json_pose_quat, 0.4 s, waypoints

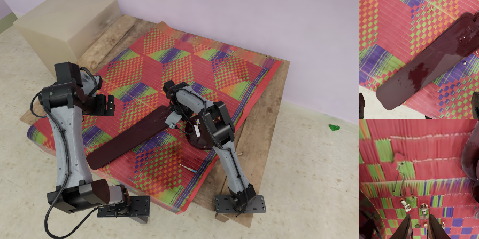R 413 -18 35, 11 -12 -99, 63 78 -2, 16. L 281 286 325, 48 0 -87, -1 -100 -1, 98. Camera -149 -10 923, 53 1 -85, -1 -100 -2
{"right": {"position": [0.413, -0.018, 0.035], "rotation": [0.073, 0.332, 0.940, -0.036], "gripper": 0.016}, "left": {"position": [0.281, 0.286, 0.325], "rotation": [0.004, -0.968, 0.005, -0.250], "gripper": 0.098}}

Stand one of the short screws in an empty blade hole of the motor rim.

{"right": {"position": [0.417, -0.014, 0.020], "rotation": [0.076, 0.331, 0.940, -0.033], "gripper": 0.017}, "left": {"position": [0.281, 0.286, 0.326]}}
